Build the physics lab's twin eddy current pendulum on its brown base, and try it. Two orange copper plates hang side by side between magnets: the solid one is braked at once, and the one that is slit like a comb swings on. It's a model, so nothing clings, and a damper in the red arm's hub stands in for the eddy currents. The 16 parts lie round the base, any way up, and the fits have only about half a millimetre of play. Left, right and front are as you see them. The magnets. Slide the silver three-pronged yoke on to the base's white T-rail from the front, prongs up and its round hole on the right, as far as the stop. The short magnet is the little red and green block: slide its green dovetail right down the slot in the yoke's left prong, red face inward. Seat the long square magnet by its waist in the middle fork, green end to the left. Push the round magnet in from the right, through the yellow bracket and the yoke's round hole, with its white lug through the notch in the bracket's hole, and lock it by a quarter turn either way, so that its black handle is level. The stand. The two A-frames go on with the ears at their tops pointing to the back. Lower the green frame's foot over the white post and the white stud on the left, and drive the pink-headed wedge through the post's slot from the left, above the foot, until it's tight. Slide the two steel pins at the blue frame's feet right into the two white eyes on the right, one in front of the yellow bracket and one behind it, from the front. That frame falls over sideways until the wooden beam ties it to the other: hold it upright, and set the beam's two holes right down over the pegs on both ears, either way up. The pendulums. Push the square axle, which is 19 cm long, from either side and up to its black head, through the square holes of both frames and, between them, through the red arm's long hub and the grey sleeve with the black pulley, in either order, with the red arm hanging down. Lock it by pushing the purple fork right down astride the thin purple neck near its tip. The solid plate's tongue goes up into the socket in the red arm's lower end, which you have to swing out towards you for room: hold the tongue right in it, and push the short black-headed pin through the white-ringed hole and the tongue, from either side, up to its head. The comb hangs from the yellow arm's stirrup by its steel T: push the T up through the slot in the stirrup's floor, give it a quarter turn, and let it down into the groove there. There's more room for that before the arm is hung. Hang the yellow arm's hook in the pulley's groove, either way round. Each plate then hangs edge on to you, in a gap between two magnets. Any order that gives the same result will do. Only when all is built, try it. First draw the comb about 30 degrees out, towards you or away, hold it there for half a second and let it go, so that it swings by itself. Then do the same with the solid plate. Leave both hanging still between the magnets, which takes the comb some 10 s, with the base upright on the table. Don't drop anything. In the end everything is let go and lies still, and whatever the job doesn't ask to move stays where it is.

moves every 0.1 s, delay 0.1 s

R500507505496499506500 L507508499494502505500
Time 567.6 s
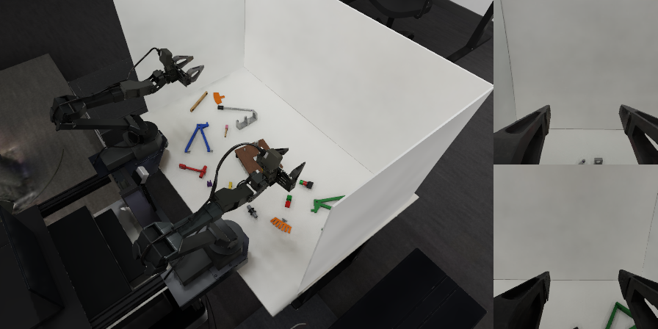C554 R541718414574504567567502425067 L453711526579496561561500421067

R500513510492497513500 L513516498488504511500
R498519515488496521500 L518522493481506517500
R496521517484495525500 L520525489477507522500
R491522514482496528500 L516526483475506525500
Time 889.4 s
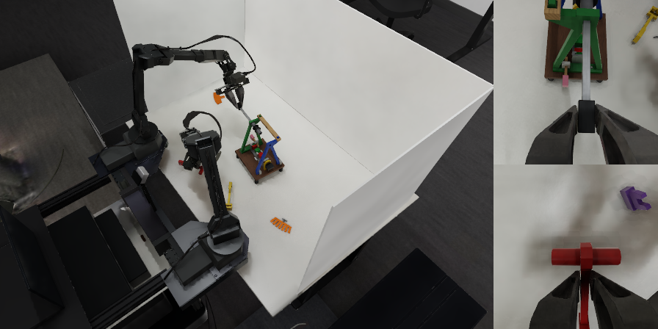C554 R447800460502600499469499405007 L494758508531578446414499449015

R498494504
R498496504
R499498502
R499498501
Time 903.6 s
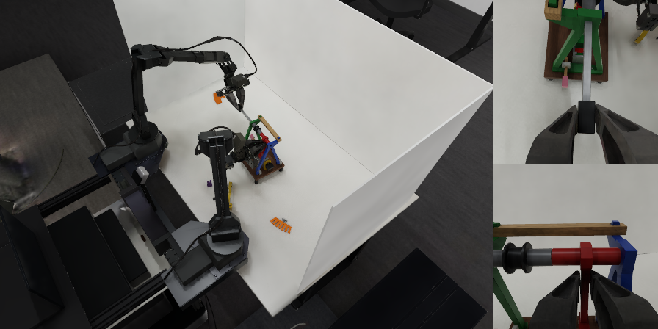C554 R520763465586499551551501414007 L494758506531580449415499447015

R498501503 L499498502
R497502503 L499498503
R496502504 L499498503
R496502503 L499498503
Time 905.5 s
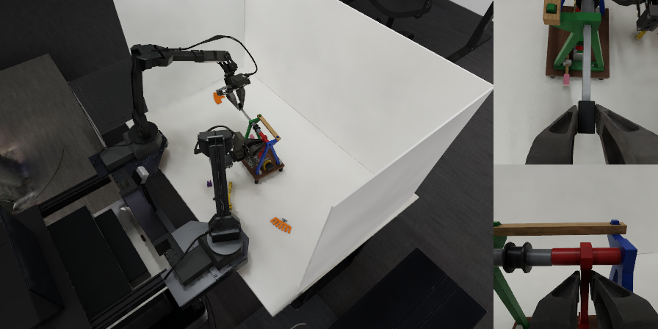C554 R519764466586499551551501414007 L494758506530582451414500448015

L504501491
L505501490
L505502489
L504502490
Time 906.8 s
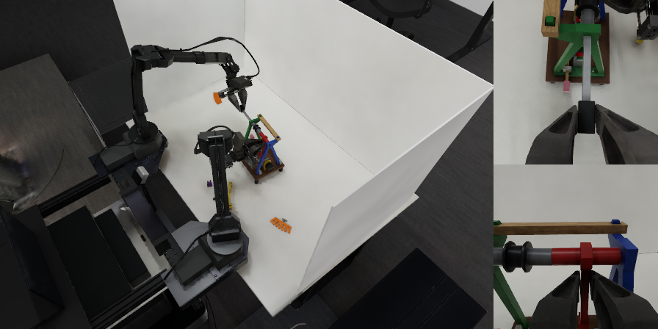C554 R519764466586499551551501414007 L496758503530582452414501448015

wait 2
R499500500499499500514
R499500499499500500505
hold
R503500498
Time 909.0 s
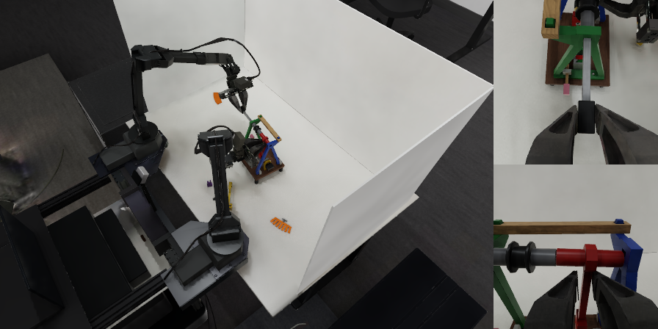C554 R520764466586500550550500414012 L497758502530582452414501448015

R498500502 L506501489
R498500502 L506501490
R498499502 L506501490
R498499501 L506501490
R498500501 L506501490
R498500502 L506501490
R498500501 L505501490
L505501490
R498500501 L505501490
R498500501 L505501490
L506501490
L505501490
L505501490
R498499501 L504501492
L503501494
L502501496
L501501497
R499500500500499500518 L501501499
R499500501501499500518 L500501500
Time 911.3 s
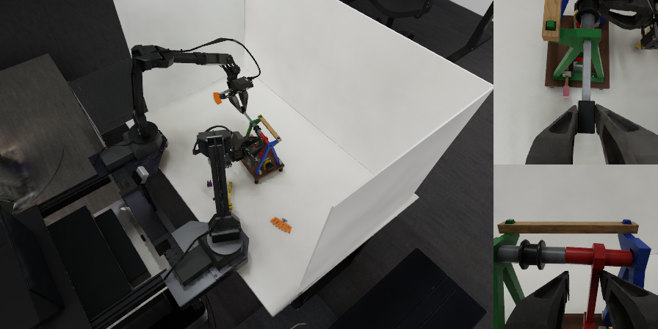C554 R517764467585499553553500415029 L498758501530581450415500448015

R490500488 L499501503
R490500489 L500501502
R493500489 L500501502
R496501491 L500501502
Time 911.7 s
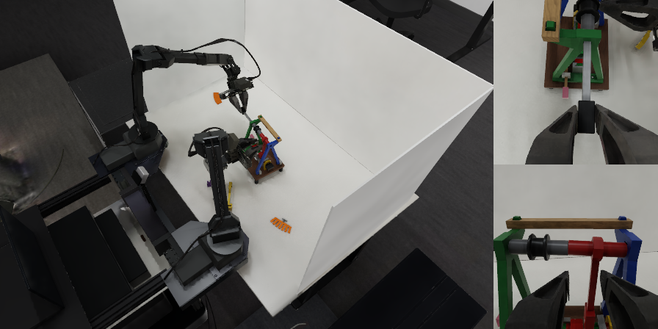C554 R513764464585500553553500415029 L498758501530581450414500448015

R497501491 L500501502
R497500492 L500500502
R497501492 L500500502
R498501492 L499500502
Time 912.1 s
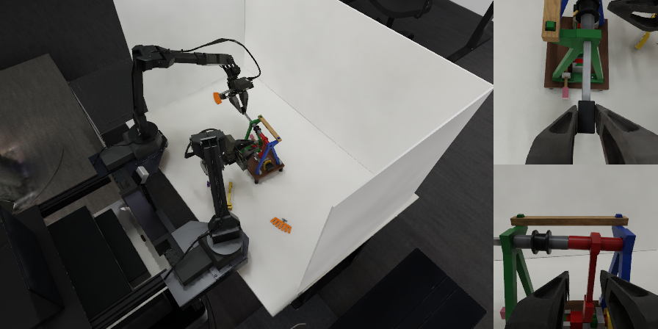C554 R510764463585500553553500415029 L498758501530581450414500449015

R501501494
R503500494
R504500495
R505500496
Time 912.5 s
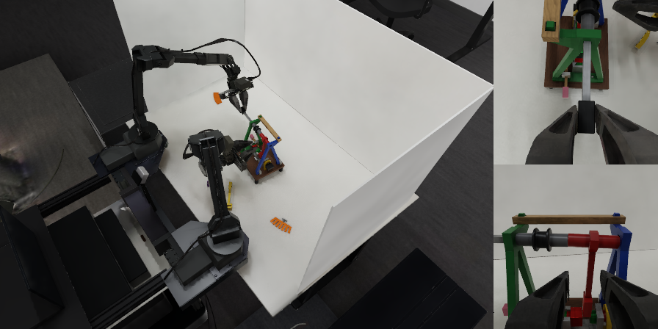C554 R509764462585500553553500415029 L498758501530581450414500449015

R505501496
R505501496
R504501497
R504500498
R503501499
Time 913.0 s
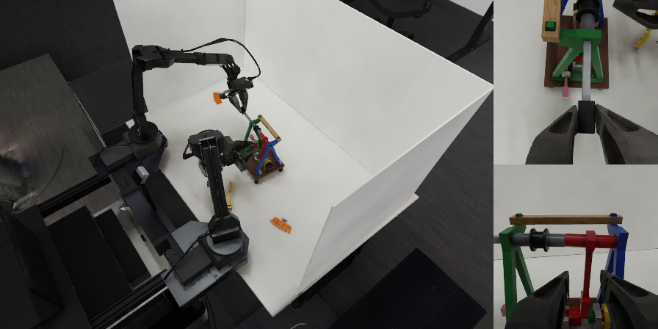C554 R509764461585499552552500415029 L497758501530581450414500449015

R503500499
R502500499
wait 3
L501500498
L502501496
L503501495499499499490
L503501493
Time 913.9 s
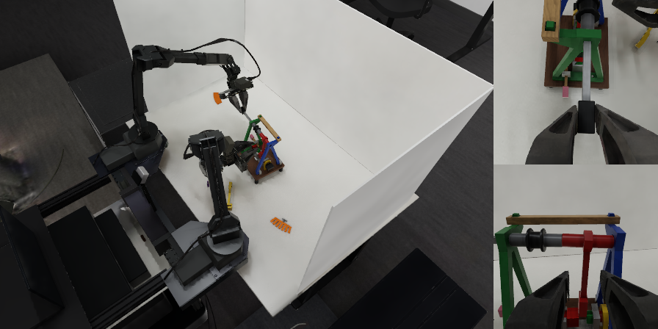C554 R510764461586499552552500414029 L498758501530581450414500448015

L503501493
L502501494
L502500495
L502500495
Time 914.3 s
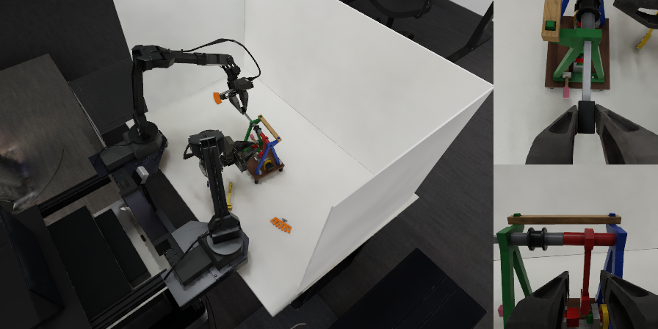C554 R510764461586499551551500414029 L498758501531581450415500448015

L502500495
L502500495
L501500496
L501499497
L501499497
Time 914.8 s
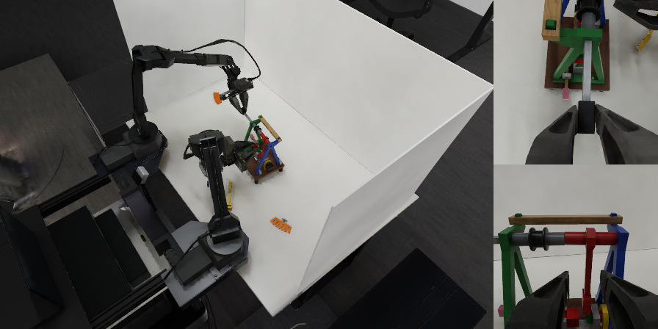C554 R510764461586499551551500414029 L498758501531581450415500448015

L501499497
L501499497
L501499497
L501499497
L501499497
L501499497
L501499497
R509501489501500501488 L501499497
R517502480501500500488 L501499498
R517502481500500500493 L501499498
R517502486 L501499498
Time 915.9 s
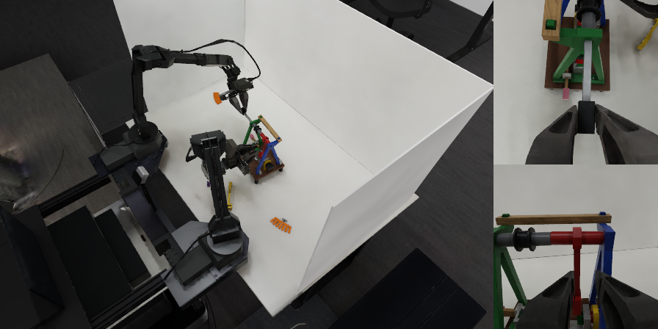C554 R513764457586500551551501414018 L498759501531581450415500448015

R516501490 L501499498
R513501492 L501499498
R511501498 L501499498
R509501503 L501499498
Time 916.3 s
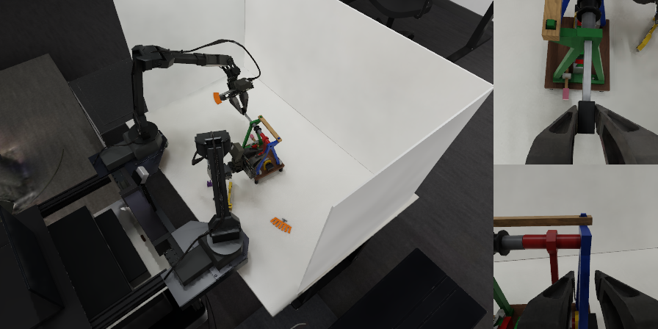C554 R519764454586499551551501414018 L498759500531581450415500447015

R509501505
R508501504
R503501505 L500499500501500501490
R499500507 L499499501503500502490
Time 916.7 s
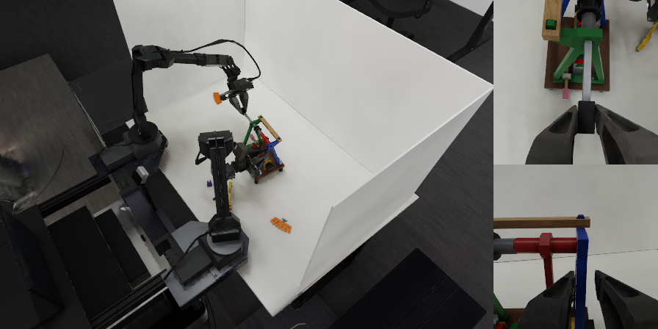C554 R521764454586499551551501414018 L498758500531581450415500447015

R497500508 L499499502503500502490
R496501508 L500499502
R496501507
R495502507
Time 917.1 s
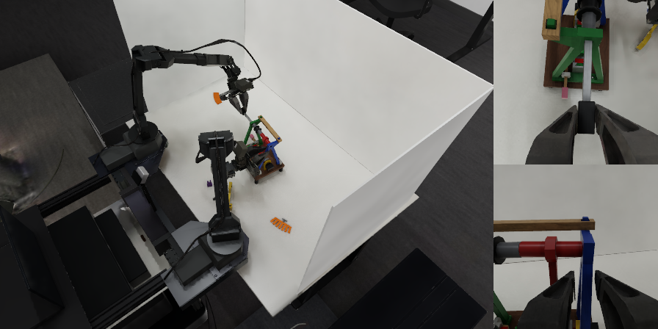C554 R521764456586499551551501414018 L498758500530582451415499447015

R495503506
R495503505
R495504504
R495504504
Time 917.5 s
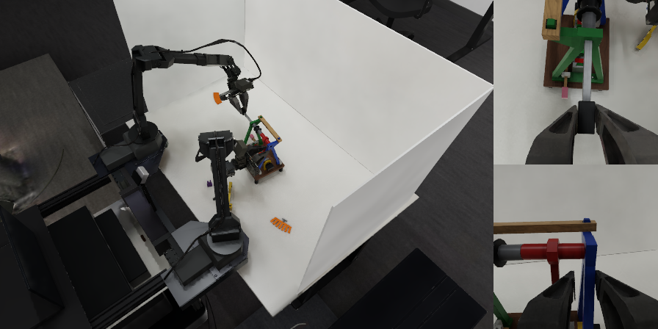C554 R521764456586499550550502414018 L498758500530582451415499447015

R495504504
R496504504
R496503504
R496502504
R496501503
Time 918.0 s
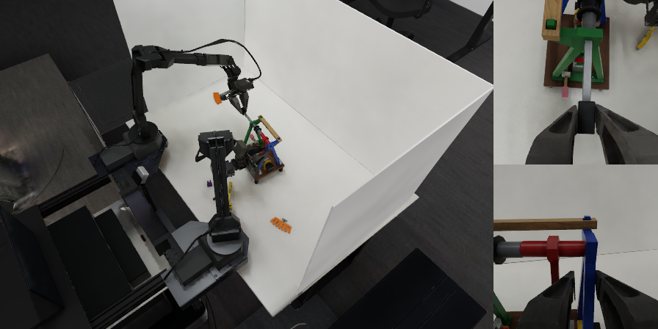C554 R521764456587499550550501413018 L498758500530582452415499447015

R496500503
R497500503
R497500502 L499500502
L498500504
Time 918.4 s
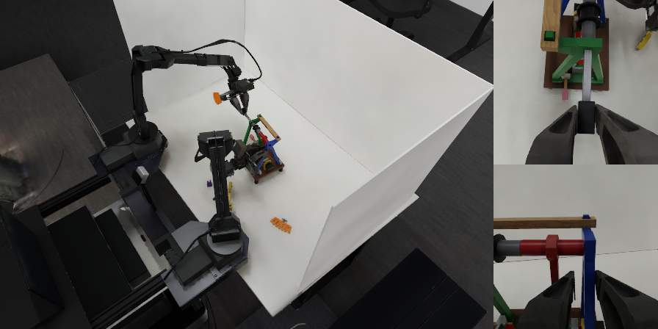C554 R520765458585500552552501415018 L498758499529582452415500448015

R504500497 L497501507
R504500497 L498500506
R504500497 L498501505
R504499497 L498501504
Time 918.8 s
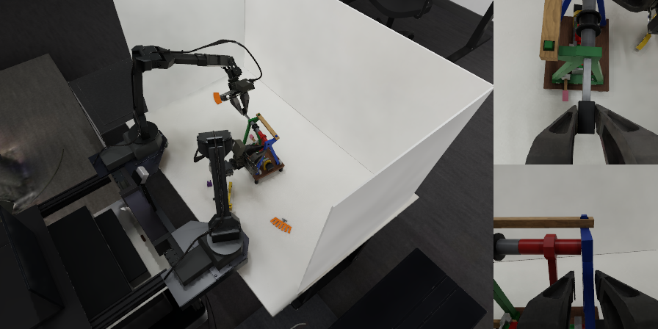C554 R519765458585500553553501415018 L498758499529582452415500448015

R503500498 L499501503
R503500498 L499500503
R503500498 L499501503
R502500499 L499500502
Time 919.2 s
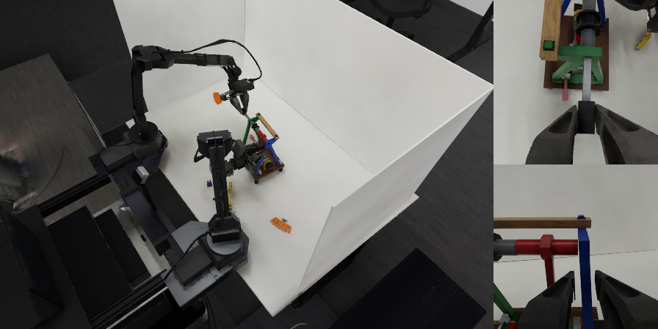C554 R520765458585500552552501415018 L498758500529582452415500448015

L499501502
L500500502
hold
L501501498
L503501496
L504500493
L505501490
L506501488
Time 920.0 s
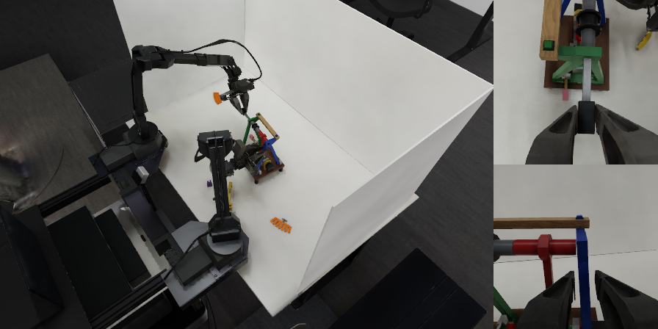C554 R520765458586499552552501414018 L498758499529583452415500447015

L507500488
L505500489
L505500489
L506500488
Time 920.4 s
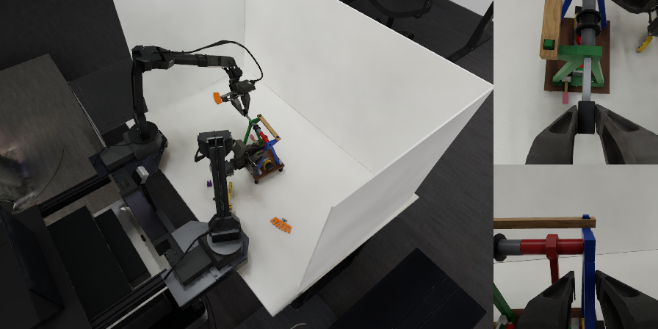C554 R520765457586500551551501414018 L499758498530583452415500447015

L506500487
L505500488
L504500490
L503500491
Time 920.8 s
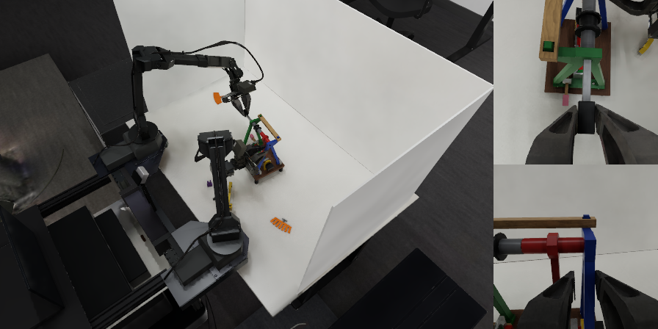C554 R520765457586500551551501414018 L500758497530583453415500447015

L503500491
L503500491
L503500492
L502500495
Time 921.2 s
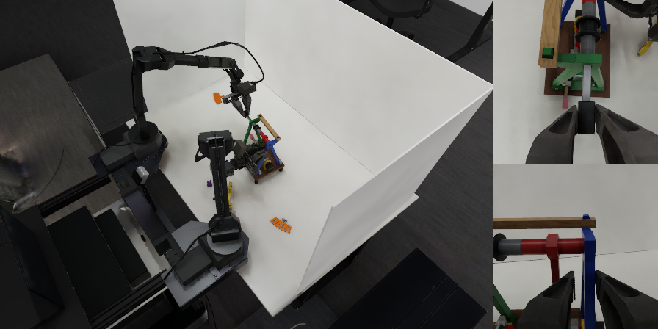C554 R520765457586499551551501414018 L501758496530583452415500447015

L501499498
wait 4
L501500499
L502500497
L503500496
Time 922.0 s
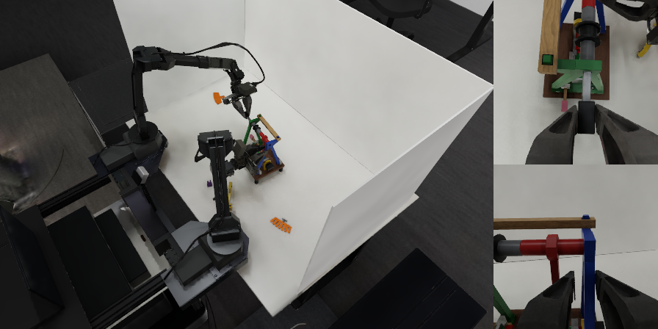C554 R520765457586499551551501414018 L501758495529583452415500447015

L502500496
L502500496
L502500497
L503500496
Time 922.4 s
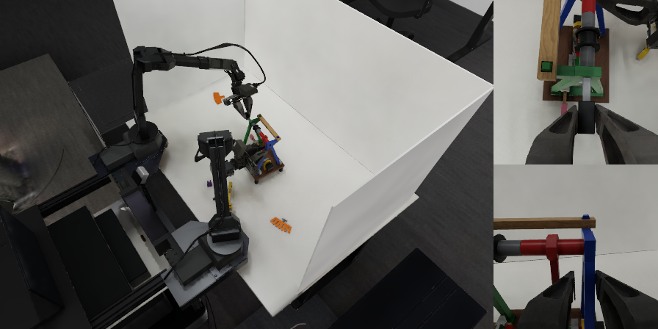C554 R520765457586499551551501414018 L502758493529583452415500447015

L503500496
L502500497
hold
hold
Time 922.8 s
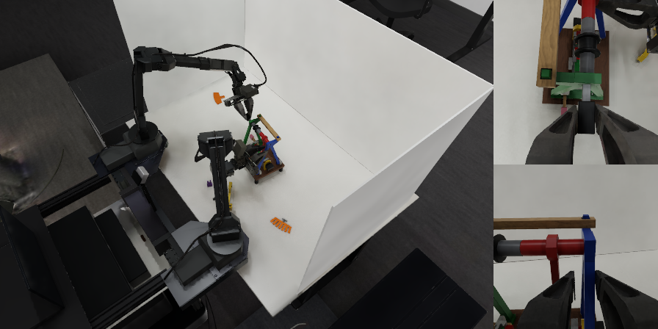C554 R520765457586499551551501414018 L503758492529583452415500448015

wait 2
L501500499
L502500497
L502501496
L503501495
L503500495
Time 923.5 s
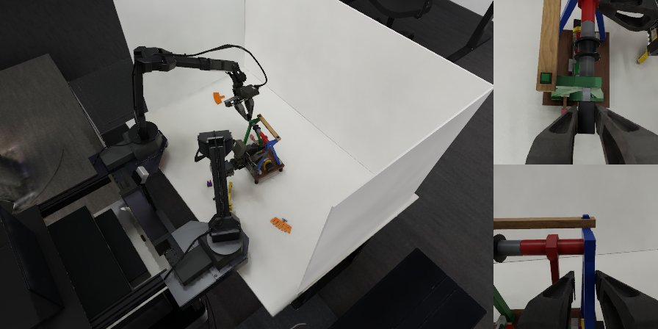C554 R520765457586500551551501414018 L503758491529583452415500448015

L503501494
L502500497
L501501498
hold
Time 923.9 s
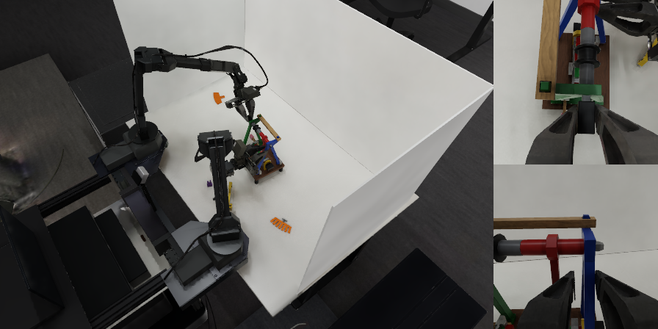C554 R520765457586500551551501414018 L504758489530583452415500448015

hold
L501500499
L502500498
L502501496
L502501496
L502500497
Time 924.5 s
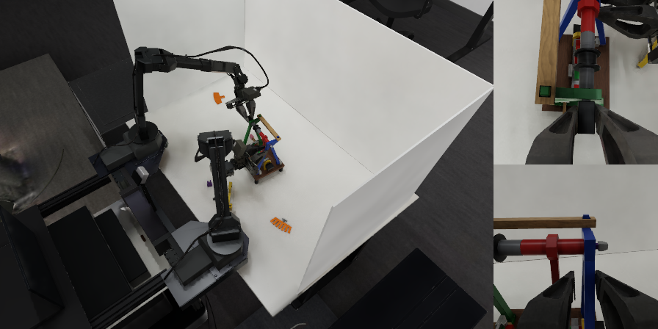C554 R520765457586500551551501414018 L505758488529583452415500448015

L501500498
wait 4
L500501500500500500514
L500501499500500500510
L500501499500500500507
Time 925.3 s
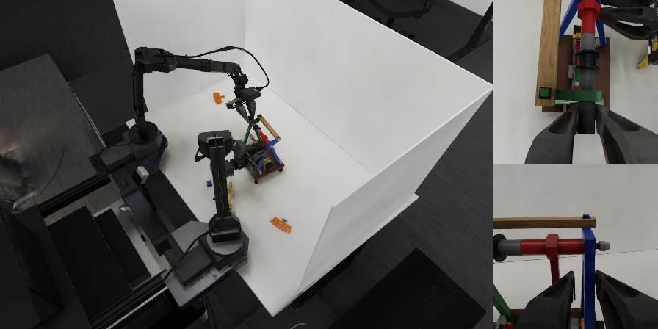C554 R520765457586500551551501414018 L505758488530583452415500447020

hold
hold
L499500502
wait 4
R497500496 L497495504
R494499493 L495489508
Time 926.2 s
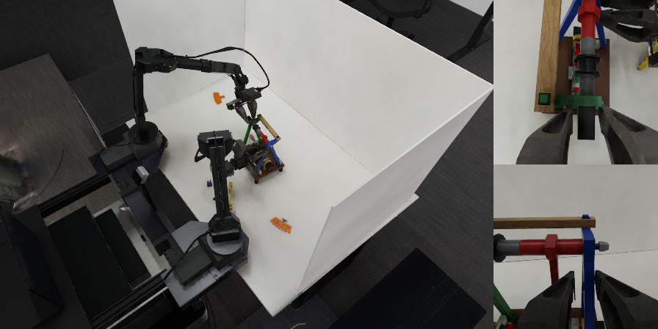C554 R520765457586500551551501414018 L505758487529583452415500448024

R480499486 L492478515
R468499480 L491467520
R466503484499501504500 L490477522500501498476
R470507490497503508500 L490493522499502498476
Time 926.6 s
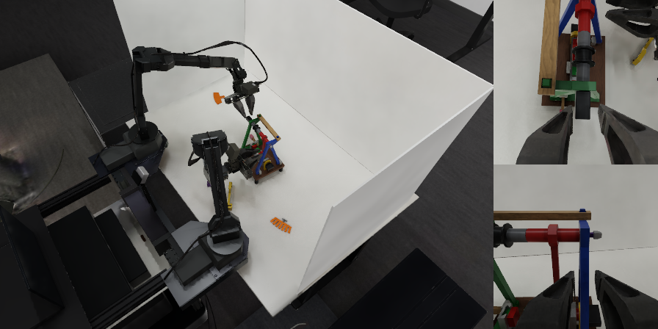C554 R513766453586500551551500414018 L502753492528583451415498448018

R468515492495507516500 L494515523497502496489
R460520493494509521500 L497531524495501495500
R449525494493508526500 L500549518492499496500
R444527494493509529500 L502557513491498496500
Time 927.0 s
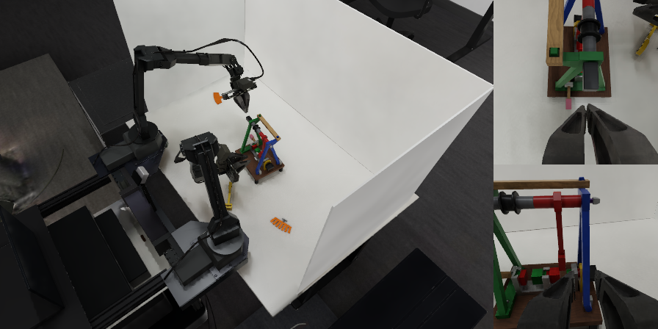C554 R501772449588520543544500410018 L501758499531579447413501451000

R442529494492508531500 L502562507491499497500
R441529494492508531500 L501563506492499498500
R441528495492507531500 L500559507492499498500
R440527495492506531500 L499556508493499498500
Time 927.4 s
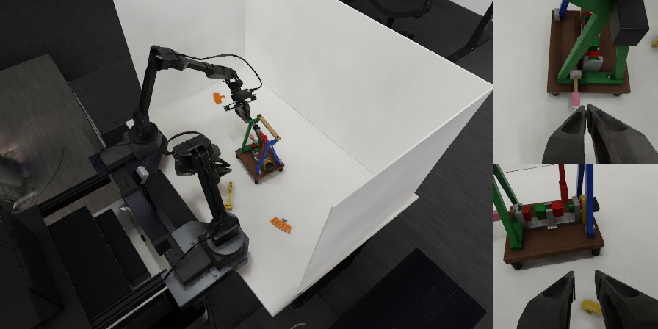C554 R482783445579553530534502406018 L502779502535572440413501451000

R441525495492506530500 L500545507493499498500
R443522495493506529500 L501535505493499498500
R453518497494505523500 L503518503496500498500
R462515500496504518500 L501507501
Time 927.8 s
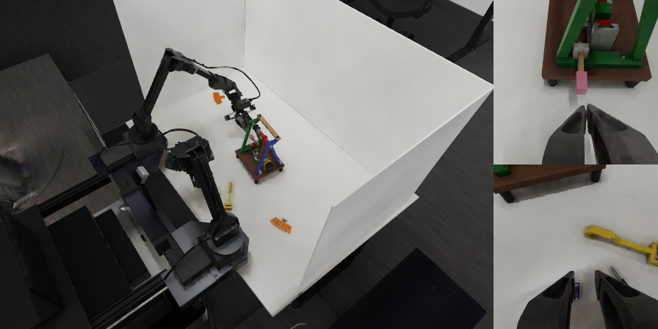C554 R463792441559579516526501404018 L502794504537566435413499450000

R477508502498503511500
R488503503500501506500 L500498501
R494500504
R496499504
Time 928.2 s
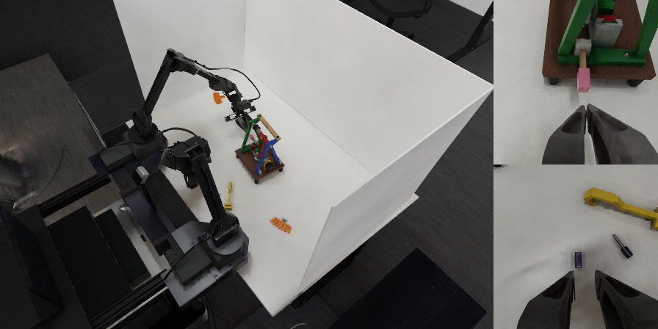C554 R457795440549586511523500403018 L503795504537565434413499450000

R497498505
R497498504
R498499504
R498499503
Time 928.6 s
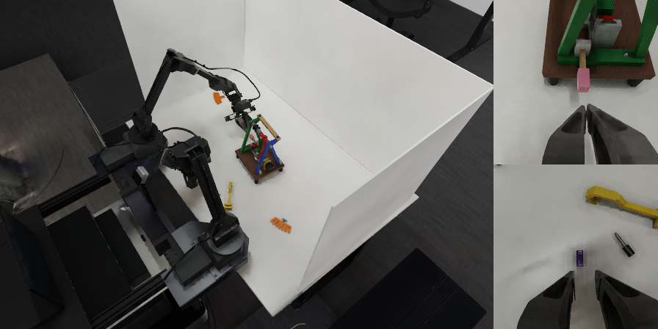C554 R456795441549587512523500403018 L503795504537565434413499450000

R499499502
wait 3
L505501494
L509502488
L509501487
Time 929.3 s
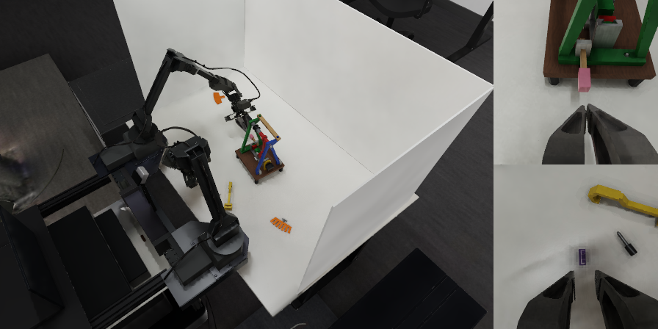C554 R456795441548587512523501403018 L503795504538565434413499450000

L506502487
L504502491
L503502493
L502502493
